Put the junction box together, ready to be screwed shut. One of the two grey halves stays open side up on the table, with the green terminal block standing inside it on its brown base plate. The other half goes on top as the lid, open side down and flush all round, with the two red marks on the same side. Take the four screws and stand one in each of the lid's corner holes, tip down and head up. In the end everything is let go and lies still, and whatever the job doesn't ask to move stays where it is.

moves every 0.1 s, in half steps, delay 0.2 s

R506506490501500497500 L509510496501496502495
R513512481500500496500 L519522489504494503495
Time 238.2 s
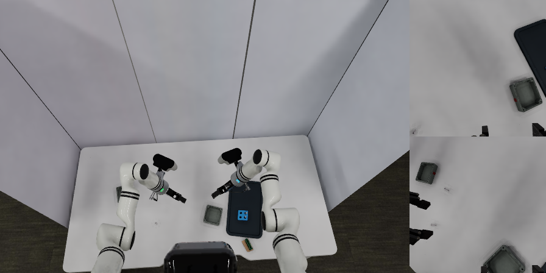C561 R512806353457590494576539552064e551727306 L468807349532595503583473452064e432736295

R529528453499502489492 L543548473506488504484
R543538436499502485492 L558568464509482505487
R548550415499502483468 L574578454508480503470e519546432
R553552411500504480472 L576578455510478502477e490530447
R553554406500504480483e519558409 L565576460512478501485
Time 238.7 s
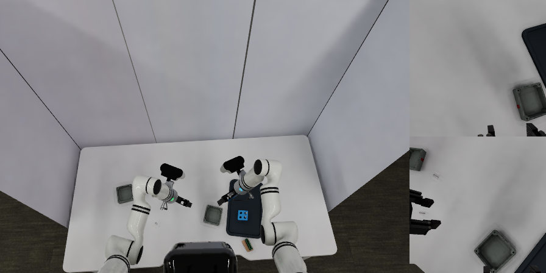C561 R519811345466594496579531552052e551738296 L477817345527596512589480460044e437743286

R553554406500504480500e528550409 L559574466512478503500
R560552407499506483500 L552566473508482503500
R564552410500508480500 L542558485507488501500
R558552408501506479500 L524540500505494502500
R562550411502506481500 L512524506
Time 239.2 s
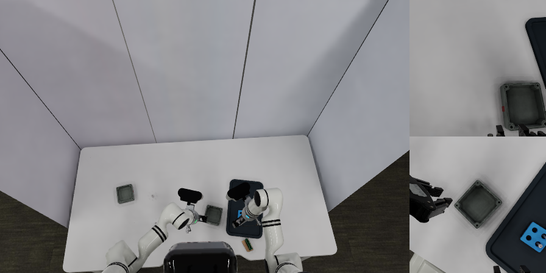C561 R533824323484599498585515551031e555750274 L493836335521595525596485477025e437747279

R556550423501508484500 L505508506
R549552435500506487500
R530540460500504491500e532498465 Le488488521
R515528480e538496491 Le486484527
R514514496 L497498508
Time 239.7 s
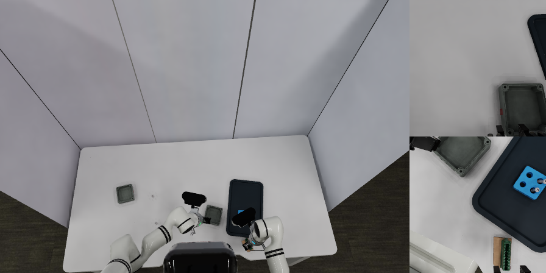C561 R545835306498600500587502549031e559754255 L495840336520594526596486478025e439746282

R511506499
L500502496
L500502496
hold
hold
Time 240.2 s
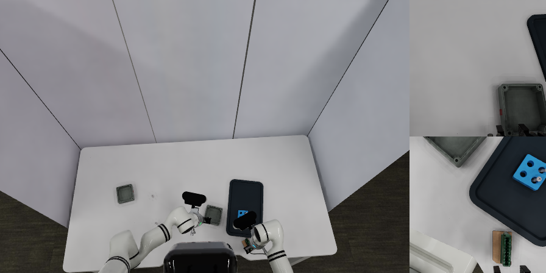C561 R547839303500600500588500548031e563753253 L495840336520594526596486478025e437744285

hold
hold
hold
R496504506500502500500 L503502507
R494510510500504500500 L505506515
